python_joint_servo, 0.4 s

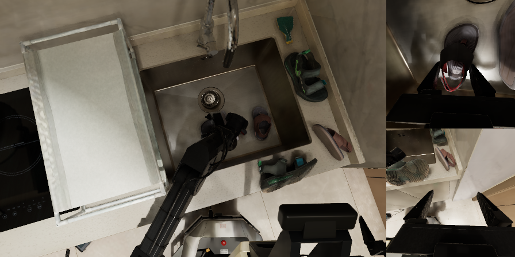R joints -1 1 1 1 1 0, 139 -330 348, 85 0 -53, 1 -100 3, 95. L joints -35 151 -119 29 34 -34, 405 91 31, 19 22 -96, 11 -97 -20, 60. Camera 295 194 1054, 14 -3 -99, -2 -100 3
right.servo_j([-0.017, 0.013, 0.016, 0.011, 0.009, -0.007])
right.gripper.move(0.095)
left.servo_j([-0.607, 2.641, -2.079, 0.515, 0.585, -0.601])
left.gripper.move(0.060)

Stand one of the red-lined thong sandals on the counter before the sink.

left.servo_j([-0.620, 2.587, -2.050, 0.550, 0.591, -0.615])
left.gripper.move(0.019)
